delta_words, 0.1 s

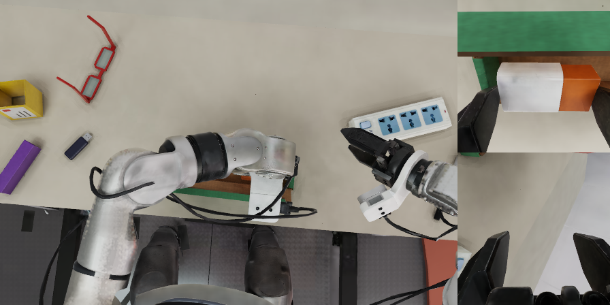R 191 700 156, -67 51 54, -45 -85 26, 52. L 59 799 124, 1 100 6, -99 0 12, 70. Camera 852, 0 98 19, 100 0 0

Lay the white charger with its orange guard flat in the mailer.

R right 0 close 1 L down 11 near 1 tipaway 0 close 12
